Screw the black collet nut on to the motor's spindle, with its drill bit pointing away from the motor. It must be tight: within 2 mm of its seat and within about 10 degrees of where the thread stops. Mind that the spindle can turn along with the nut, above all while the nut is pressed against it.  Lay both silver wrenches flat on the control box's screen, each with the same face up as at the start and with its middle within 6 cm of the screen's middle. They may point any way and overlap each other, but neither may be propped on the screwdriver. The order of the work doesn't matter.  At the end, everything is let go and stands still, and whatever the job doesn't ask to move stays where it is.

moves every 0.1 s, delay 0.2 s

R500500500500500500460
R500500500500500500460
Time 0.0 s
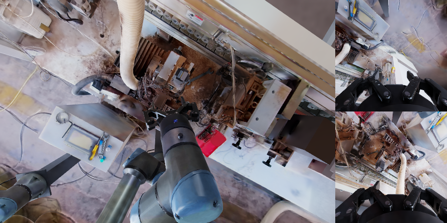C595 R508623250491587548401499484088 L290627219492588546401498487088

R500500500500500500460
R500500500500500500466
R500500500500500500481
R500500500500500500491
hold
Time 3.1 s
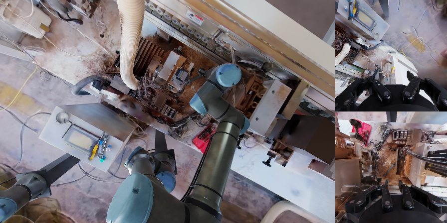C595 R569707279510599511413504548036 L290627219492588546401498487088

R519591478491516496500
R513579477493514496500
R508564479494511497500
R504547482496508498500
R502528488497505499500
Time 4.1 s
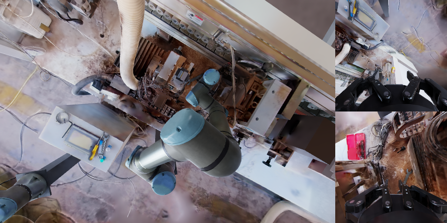C595 R580759267518598489433520571036 L290627219492588546401498487088

R503506505501501500500
R510523520504504499500
R518546539509509499500
R522569552512513500500
R521585556514515501500
R518592551514515501500
R512589542513514501500
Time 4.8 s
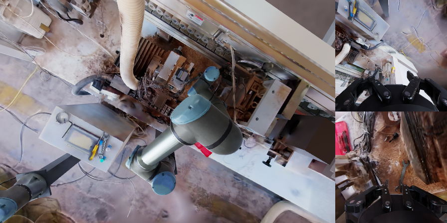C595 R587781284517598500444510582036 L290627219492588546401498487088

R506575530511511501500
R502551518507507501500
R499523507503503501500
R499506502
R499500500
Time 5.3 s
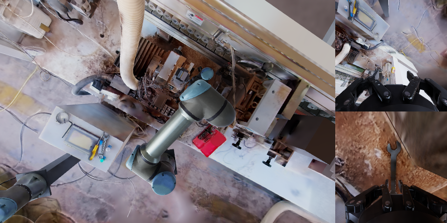C595 R591810297517598512457497590036 L290627219492588546401498487088

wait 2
R501503501
R501506501
R502509501
R502510500
R503510501
R502510501
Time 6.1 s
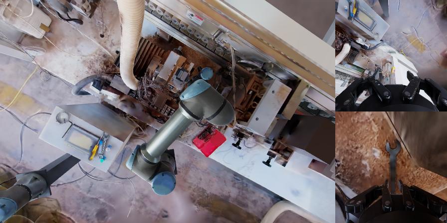C595 R591812297517598512458496591036 L290627219492588546401498487088

R502509501
R502509501
R502509501
R502509500
R502508500
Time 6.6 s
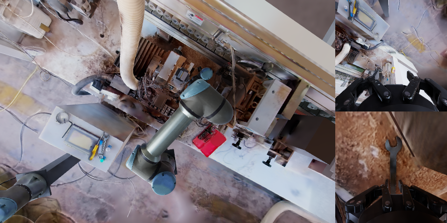C595 R592816298517598512458496591036 L290627219492588546401498487088

R502506500
R501504500
R501502500
R501501500500500500465
R501501500500500500465
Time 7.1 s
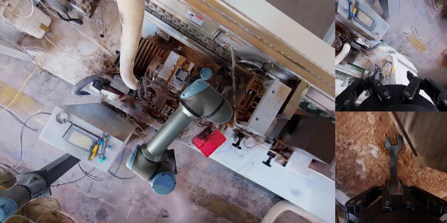C595 R592819298517598512458496591036 L290627219492588546401498487088

R500501499500500500467
R500501499500500500480
R500501499500500500480
R500501499500500500480
hold
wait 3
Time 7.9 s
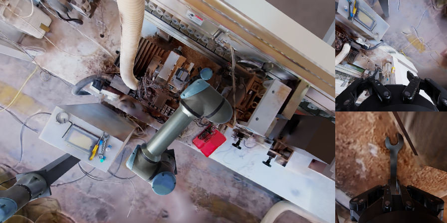C595 R592819298517598512458496591020 L290627219492588546401498487088

R498496498
R498491498
R497486498
R499483501
R498483500
R498483500
R499488501
R500494501
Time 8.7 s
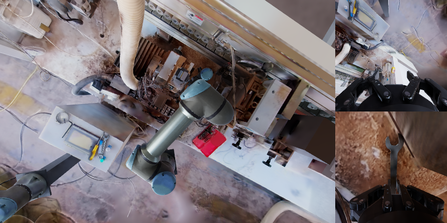C595 R591814297517598512458496591020 L290627219492588546401498487088

R501497502
R501497502
R501498502
R501497502
R501498502
R500498501
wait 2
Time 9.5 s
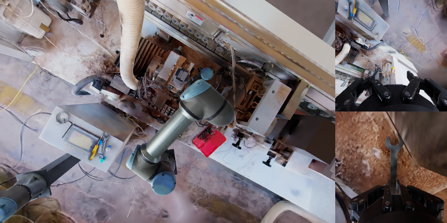C595 R591812297517598512458496591020 L290627219492588546401498487088

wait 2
R500500499500498500490
R499500498499496499490
R499500498499495499490
R499500497499495499490
R499500498500496500490
R499500498499496500490
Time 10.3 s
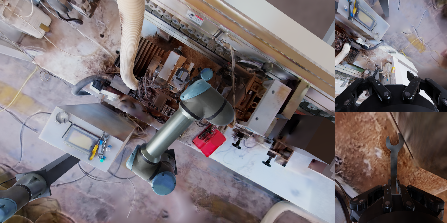C595 R591812297517598512454498589020 L290627219492588546401498487088

R500499498499496500490
R499500497499495499490
R499500497499495499490
R499500498499496499490
R499501498
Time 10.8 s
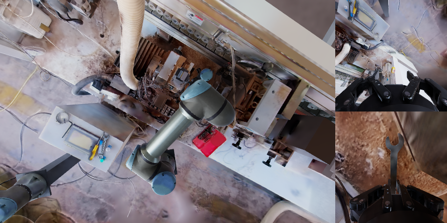C595 R590811296517598512447499585020 L290627219492588546401498487088

hold
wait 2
R499498498499499501490
R495490491496495502490
R490479482491491504490
R484467471487486505490
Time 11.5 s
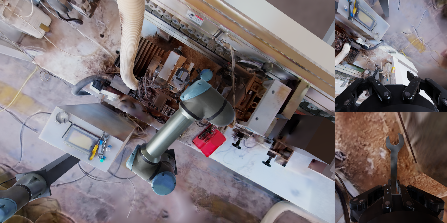C595 R589811294516598510444501583020 L290627219492588546401498487088

R478457461484483507490
R470449450482479510490
R464443442480477512490
R459439434480476514490
R456436430480475516490
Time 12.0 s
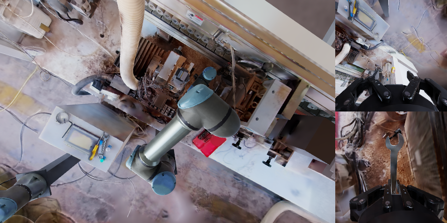C595 R577791275503599488422510562020 L290627219492588546401498487088

R453436428482476518490
R454440429483477518490
R456446434486480516490
R463455443488483514490
R470465456492488512490
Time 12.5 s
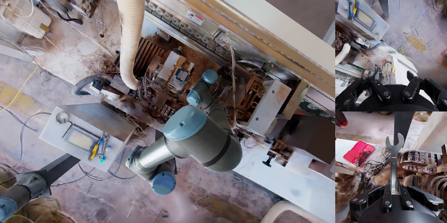C595 R558765246489591461404501530020 L290627219492588546401498487088

R481479472495493508490
R492491488498497504490
R498498497
hold
hold
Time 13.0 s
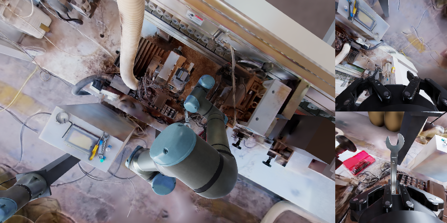C595 R548753231483585450402489516020 L290627219492588546401498487088

hold
R496496498500502499490
R484483494500508498490
R466468487501517497490
R449456480501524497490
R439452475500528497490
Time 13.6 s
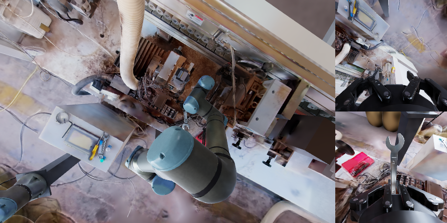C595 R543748229480585452403491525020 L290627219492588546401498487088

R437455472499529497490
R440462473498527498490
R449473477498523499490
R466484485499515499490
R484493493500507499490
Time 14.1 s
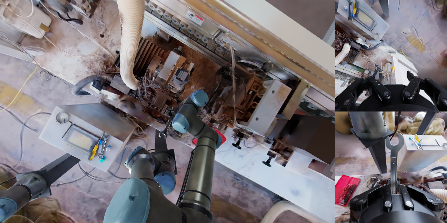C595 R518730219466586462420495560020 L290627219492588546401498487088

R496498498
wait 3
R499501501
R497502504499499499490
R494503509498498496490
R490504515498497493490
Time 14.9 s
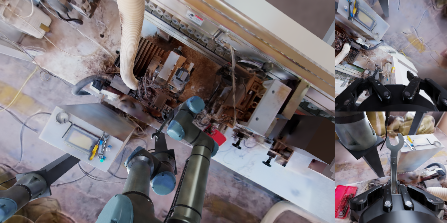C595 R512727216464586465426496567020 L290627219492588546401498487088

R485506520499496491490
R479508525499495490490
R473509529500494488490
R465510532501494487490
R455512534503494486490
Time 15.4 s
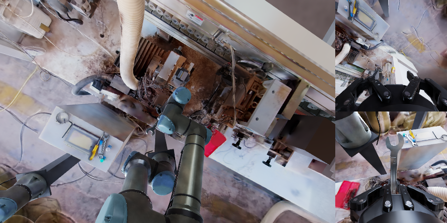C595 R505730225476589461423507563020 L290627219492588546401498487088

R445513534504494486490
R435515531506494485490
R424516526508494486490
R414518520510494487490
R405518512512495489490
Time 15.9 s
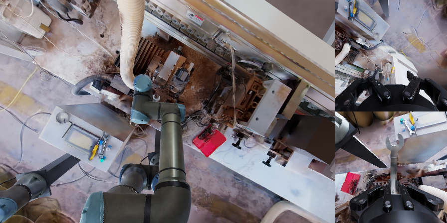C595 R481736239501594465420522556020 L290627219492588546401498487088

R399519501513495491490
R394519489515495493490
R392520477515495495490
R392520465515496497490
R396520454514496500490
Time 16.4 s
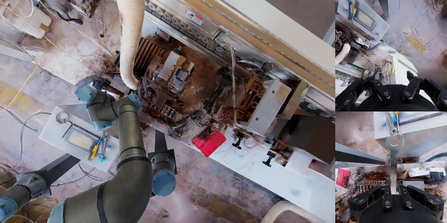C595 R436744241518597485419523554020 L290627219492588546401498487088

R402519445513496502490
R410519438512496504490
R419518433511497504490
R430516432510497505490
R441514434508498505490
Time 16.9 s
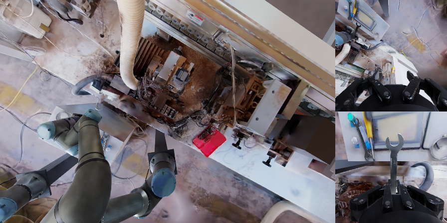C595 R387754215516598509415509552020 L290627219492588546401498487088

R453512440506498506490
R464510450505499505490
R475507463504499504490
R485505477
R493502490
